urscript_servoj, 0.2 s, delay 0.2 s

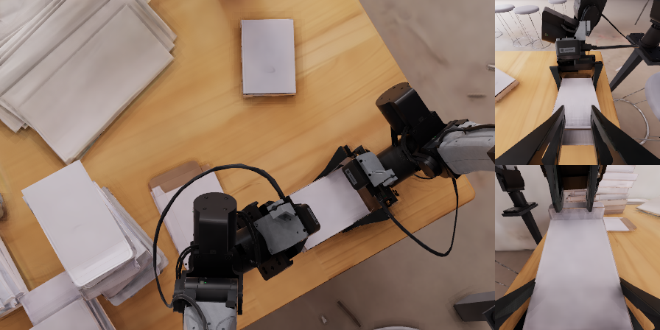R joints 9 120 46 8 -70 -63, 302 -101 17, -1 95 -32, 100 0 -2, 86. L joints -33 108 61 -2 45 41, 302 -30 93, 0 -85 -53, -100 1 -1, 38. Camera 206 120 1264, 17 -11 -98, -52 -86 0
servoj([0.1600, 2.0913, 0.8046, 0.1406, -1.2190, -1.0970]) # right
rq_move(31) # right
servoj([-0.5803, 1.8848, 1.0646, -0.0418, 0.7863, 0.7076]) # left
rq_move(157) # left

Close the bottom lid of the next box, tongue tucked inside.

servoj([0.1600, 2.0913, 0.8046, 0.1407, -1.2173, -1.0970]) # right
rq_move(37) # right
servoj([-0.5264, 1.9122, 0.9922, 0.0547, 0.8516, 0.7257]) # left
rq_move(165) # left
